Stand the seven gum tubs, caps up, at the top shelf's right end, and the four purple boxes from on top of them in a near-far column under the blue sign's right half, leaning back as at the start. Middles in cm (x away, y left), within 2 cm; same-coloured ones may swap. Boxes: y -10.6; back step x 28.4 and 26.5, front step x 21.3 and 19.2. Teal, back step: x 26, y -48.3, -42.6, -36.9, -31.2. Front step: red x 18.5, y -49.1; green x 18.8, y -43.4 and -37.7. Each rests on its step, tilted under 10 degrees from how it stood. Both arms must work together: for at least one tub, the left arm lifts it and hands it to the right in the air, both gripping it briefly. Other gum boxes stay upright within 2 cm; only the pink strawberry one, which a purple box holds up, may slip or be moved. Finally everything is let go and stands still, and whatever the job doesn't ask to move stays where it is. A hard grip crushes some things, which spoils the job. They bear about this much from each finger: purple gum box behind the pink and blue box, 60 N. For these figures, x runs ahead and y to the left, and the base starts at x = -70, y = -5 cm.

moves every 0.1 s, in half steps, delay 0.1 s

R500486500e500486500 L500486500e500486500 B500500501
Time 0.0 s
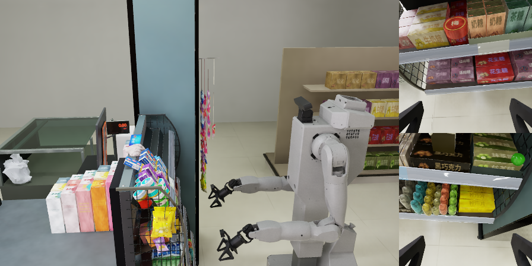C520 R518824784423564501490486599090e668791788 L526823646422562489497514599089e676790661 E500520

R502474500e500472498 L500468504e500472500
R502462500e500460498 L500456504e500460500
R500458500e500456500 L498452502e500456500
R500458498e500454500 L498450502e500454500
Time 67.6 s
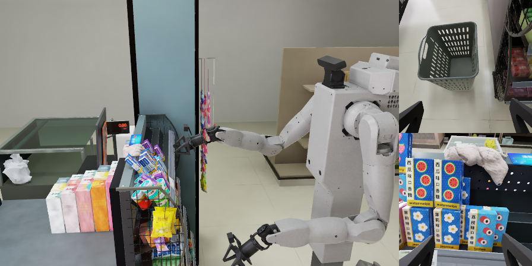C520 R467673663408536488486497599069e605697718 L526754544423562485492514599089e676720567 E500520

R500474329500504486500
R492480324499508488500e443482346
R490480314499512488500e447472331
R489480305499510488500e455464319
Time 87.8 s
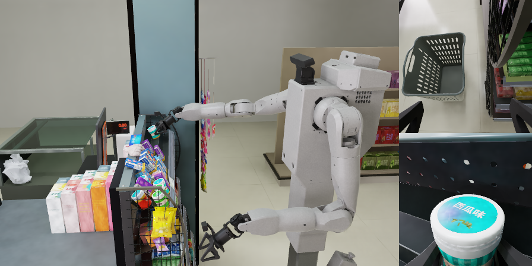C520 R426694778428549452456521588051e570658774 L500754563423562485492514599089e650720587 E500520

R490504499
R496498502
R500498498500500500520
R500500498500500498520
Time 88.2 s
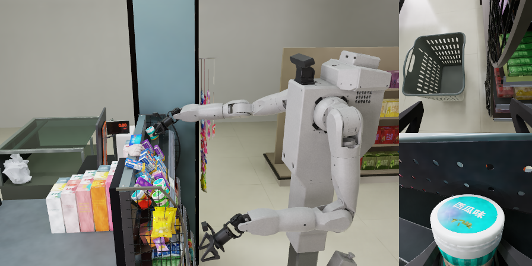C520 R424695778427549452456521587053e566657771 L500754563423562485492514599089e650720587 E500520

R500500498500498498515
hold
hold
hold
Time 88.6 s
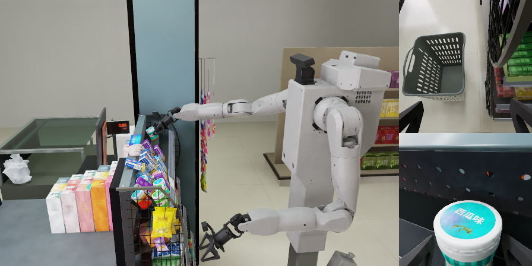C520 R424694778427548451456522587070e566657771 L500754563423562485492514599089e650720587 E500520

hold
R507498509
R514492520
R530480536
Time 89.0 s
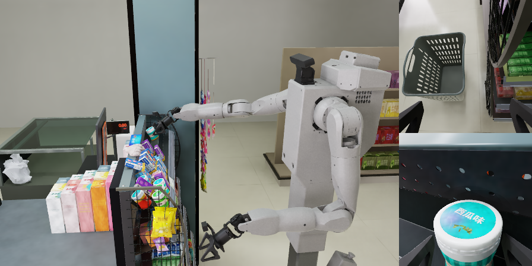C520 R424694778428549451456522587070e567657772 L500754563423562485492514599089e650720587 E500520

R548472550
R555468543
R553472527
R551480492502500502500
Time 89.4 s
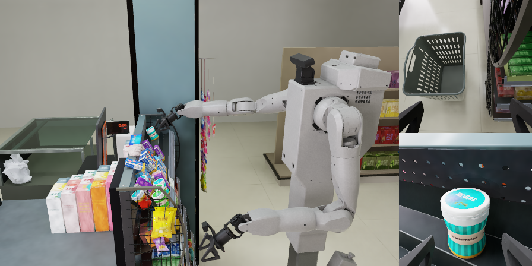C520 R431689783428549451456522587070e574656780 L501754562423562484491514599089e650720587 E500520

R539490479
R543494461
R534496468
R541488461500498500500e549504526
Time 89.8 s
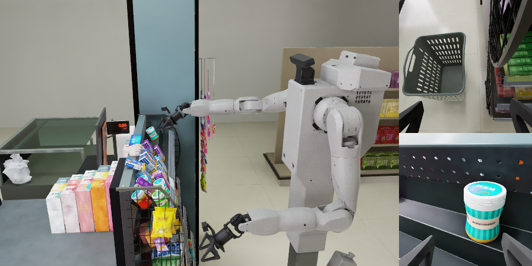C520 R438686778427548451455521587070e585656787 L500754563423562485492514599089e650720587 E500520

R542480465e553500528
R555478448500498502500
R557490444502498502500
R556492432504498502467
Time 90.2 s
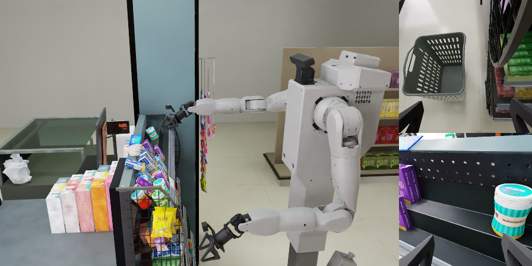C520 R446681770425546451456520587070e594656793 L500754563423562485492514599089e650720587 E500520

R543494441502498500467
R548484421502496500480
R533484444
R535486410504496502500
